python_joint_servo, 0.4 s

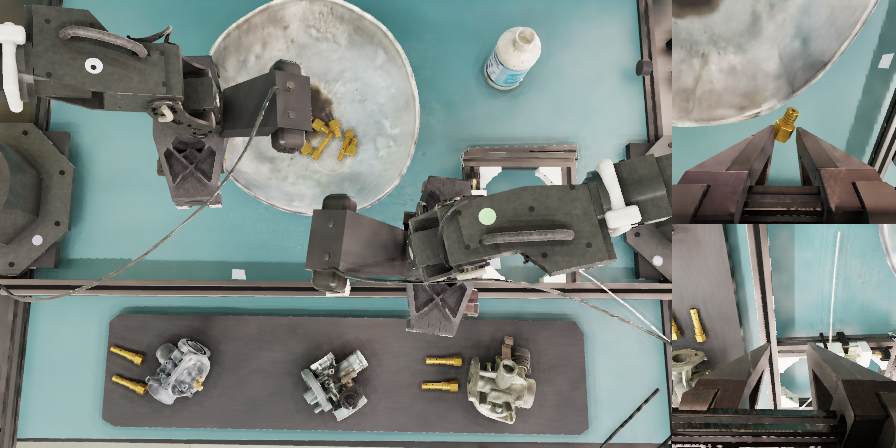R joints 13 8 7 1 75 19, -89 -89 136, 0 -2 -100, 99 -12 0, 28. L joints 7 -5 27 -1 69 3, 32 163 134, -1 3 -100, -100 -7 1, 16. Camera -164 11 793, 18 1 -98, 2 -100 0
right.servo_j([0.218, 0.145, 0.126, 0.017, 1.312, 0.339])
right.gripper.move(0.028)
left.servo_j([0.116, -0.084, 0.474, -0.019, 1.206, 0.058])
left.gripper.move(0.016)

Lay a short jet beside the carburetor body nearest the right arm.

right.servo_j([0.039, 0.100, 0.177, 0.017, 1.299, 0.258])
left.servo_j([-0.055, -0.218, 0.618, -0.021, 1.185, -0.087])
left.gripper.move(0.000)
